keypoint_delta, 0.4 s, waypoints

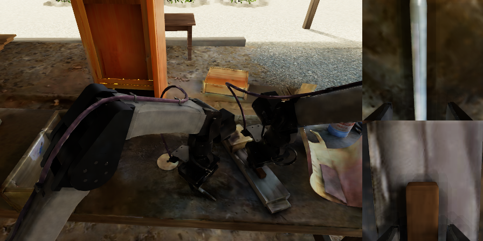R 225 511 432, -8 97 24, 96 0 29, 31. L 47 531 375, 1 100 0, 68 -1 73, 36. Camera 558, 0 62 78, 100 0 0

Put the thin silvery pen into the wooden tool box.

R500500500496500499504500501 L502510501499502501493500495
